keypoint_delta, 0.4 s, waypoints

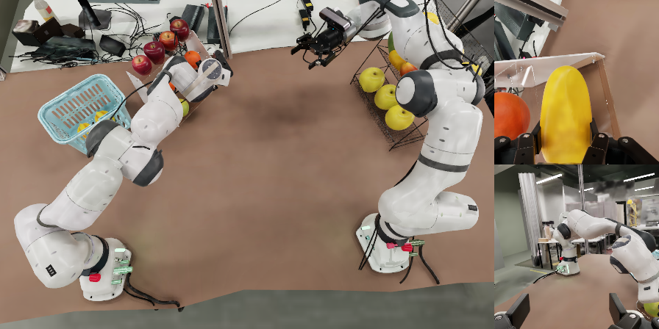R 175 787 748, -80 8 -60, -59 8 80, 89. L -214 1052 904, -22 78 58, 51 60 -62, 54. Camera 1158, -2 92 40, 100 2 0

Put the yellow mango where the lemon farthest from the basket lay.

R500500500 L499510512482475527524523478
